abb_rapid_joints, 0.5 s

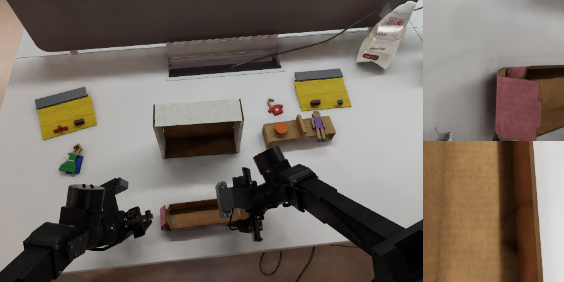R joints 21 121 81 -31 -36 -64, 376 -52 12, 0 63 -77, 100 1 0, 60. L joints -11 96 56 -22 23 -27, 353 152 53, 31 -49 -81, 7 -84 53, 23. Camera 155 7 756, 50 -3 -87, -8 -100 0
T_ROB_R: MoveAbsJ [20.8,121.3,80.6,-31.3,-36.1,-64.3], vmax, fine, tool0;
T_ROB_R: g_MoveTo 59.5;
T_ROB_L: MoveAbsJ [-11.1,95.7,55.9,-21.7,22.8,-26.7], vmax, fine, tool0;
T_ROB_L: g_MoveTo 22.9;

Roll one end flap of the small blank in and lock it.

T_ROB_R: MoveAbsJ [21.2,121.7,80.5,-31.3,-37.5,-65.8], vmax, fine, tool0;
T_ROB_R: g_MoveTo 12.1;
T_ROB_L: MoveAbsJ [-7.9,98.0,54.7,-18.1,31.3,-25.3], vmax, fine, tool0;
T_ROB_L: g_MoveTo 25.3;
